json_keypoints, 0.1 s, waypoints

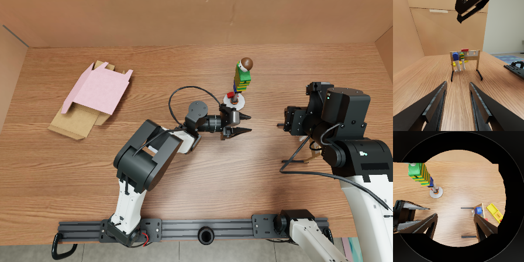R 303 -260 246, 69 -6 -72, -5 -100 3, 70. L 321 -145 121, -3 -100 -3, -100 3 -7, 41. Camera 55 32 784, 35 -1 -94, -3 -100 0
{"right": {"points": [219.7, -252.7, 332.0, 305.2, -214.7, 244.4, 300.4, -304.8, 247.1]}, "left": {"points": [324.8, -25.6, 124.4, 290.4, -144.4, 119.1, 351.4, -146.5, 123.1]}}

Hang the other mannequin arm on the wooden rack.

{"right": {"points": [243.6, -194.8, 352.6, 342.9, -166.9, 276.5, 328.2, -255.6, 277.9]}, "left": {"points": [345.8, 36.2, 141.5, 305.0, -80.4, 131.2, 367.0, -85.6, 133.1]}}
